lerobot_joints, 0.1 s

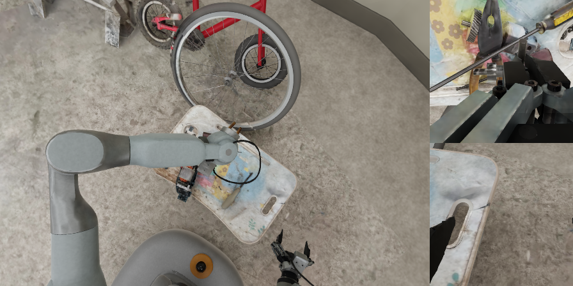R joints -81 38 17 137 60 -31 41, 415 -213 141, 80 11 -59, 13 -99 0, 92. L joints -48 -55 96 -91 13 -32 65, 521 221 131, 12 18 -98, -1 98 18, 5. Camera 361 103 1080, 19 13 -97, 55 -83 0
{"right_j1.pos": -81.1, "right_j2.pos": 37.8, "right_j3.pos": 16.6, "right_j4.pos": 137.2, "right_j5.pos": 60.4, "right_j6.pos": -31.2, "right_j7.pos": 41.3, "right_grip.pos": 100, "left_j1.pos": -48.2, "left_j2.pos": -54.9, "left_j3.pos": 95.6, "left_j4.pos": -91.2, "left_j5.pos": 13.3, "left_j6.pos": -31.9, "left_j7.pos": 64.6, "left_grip.pos": 5}

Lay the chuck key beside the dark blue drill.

{"right_j1.pos": -81.1, "right_j2.pos": 37.8, "right_j3.pos": 16.6, "right_j4.pos": 137.2, "right_j5.pos": 60.4, "right_j6.pos": -31.2, "right_j7.pos": 41.3, "right_grip.pos": 100, "left_j1.pos": -47.8, "left_j2.pos": -50.1, "left_j3.pos": 95.9, "left_j4.pos": -101.3, "left_j5.pos": 18.2, "left_j6.pos": -26.0, "left_j7.pos": 61.8, "left_grip.pos": 0}
